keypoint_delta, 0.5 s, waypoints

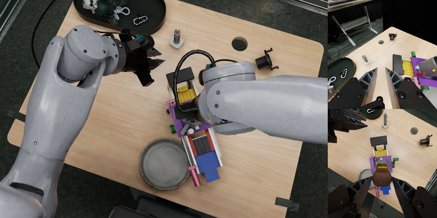R 85 716 208, -5 98 20, 98 2 17, 45. L -13 769 361, 61 72 33, 43 5 -90, 18. Camera 937, 0 96 29, 100 0 0

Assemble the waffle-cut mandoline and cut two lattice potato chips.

R494514507544501506456499490 L500530570500500500500500500
